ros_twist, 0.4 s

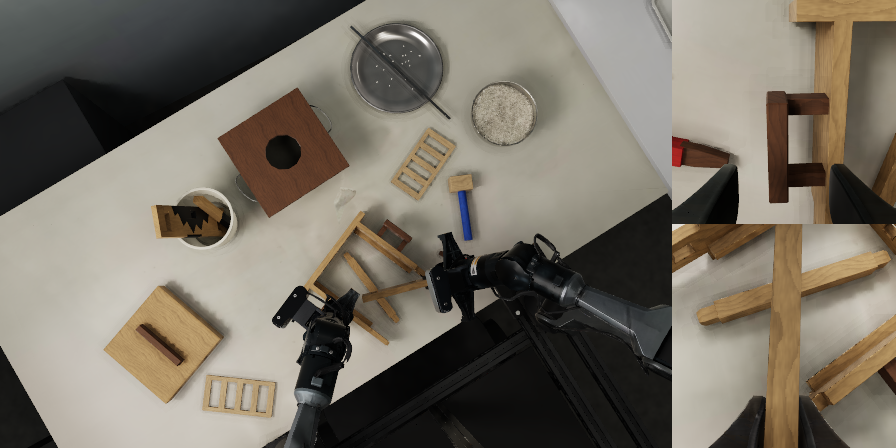R 159 -115 115, 18 49 -85, 96 -27 5, 12. L 192 95 114, 4 -4 -100, 37 -93 5, 41. Camera 247 52 1331, 8 -5 -100, -52 -86 0

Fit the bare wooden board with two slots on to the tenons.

right_twist: {linear: {x: -0.069, y: -0.048, z: 0.006}, angular: {x: -0.02, y: 0.06, z: 0.43}}
right_gripper: {position: 0.000}
left_twist: {linear: {x: 0.000, y: 0.000, z: 0.000}, angular: {x: 0.00, y: 0.00, z: 0.00}}
left_gripper: {position: 0.041}
